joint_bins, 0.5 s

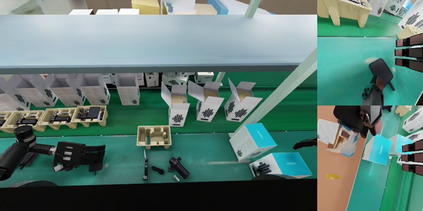R joints 12 8 -104 -84 81 -82 7, 235 -690 323, 26 85 -46, 77 -47 -44, 100, tips -34 87 164, 25 194 214, 20 220 190, 21 239 159. L joints 47 57 127 24 53 111 147, 385 419 63, -57 -37 -73, -59 81 5, 88, tips -26 -96 161, 3 -188 193, -3 -211 167, -2 -230 138. Torso joints 34. Base. Camera 114 -1 938, 61 -2 -79, -3 -100 1

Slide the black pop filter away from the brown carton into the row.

128 128 128 128 128 128 128 217 128 128 128 128 128 128 128 128 128 128 128 128 115 140 142 90 130 137 150 184 128 128 128 128 128 128 128 128 128 127 129 128 128 128 128 128
